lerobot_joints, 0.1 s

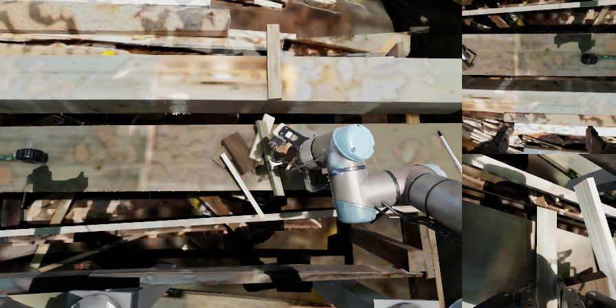R joints 100 -63 129 -161 -66 -5, 428 -64 711, 3 42 -91, -30 87 39, 24. L joints 73 -126 111 -102 -83 -16, 371 446 1173, 48 -1 -88, -2 100 -2, 88. Camera 261 47 1548, 23 2 -97, 2 -100 -1
{"right_j1.pos": 99.8, "right_j2.pos": -63.5, "right_j3.pos": 129.1, "right_j4.pos": -161.3, "right_j5.pos": -65.8, "right_j6.pos": -5.4, "right_grip.pos": 28, "left_j1.pos": 72.9, "left_j2.pos": -126.4, "left_j3.pos": 111.4, "left_j4.pos": -102.1, "left_j5.pos": -82.6, "left_j6.pos": -15.9, "left_grip.pos": 100}

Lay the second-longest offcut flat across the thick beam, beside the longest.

{"right_j1.pos": 99.8, "right_j2.pos": -66.5, "right_j3.pos": 128.9, "right_j4.pos": -158.1, "right_j5.pos": -65.9, "right_j6.pos": -5.4, "right_grip.pos": 0, "left_j1.pos": 72.9, "left_j2.pos": -126.4, "left_j3.pos": 111.4, "left_j4.pos": -102.1, "left_j5.pos": -82.6, "left_j6.pos": -15.9, "left_grip.pos": 100}
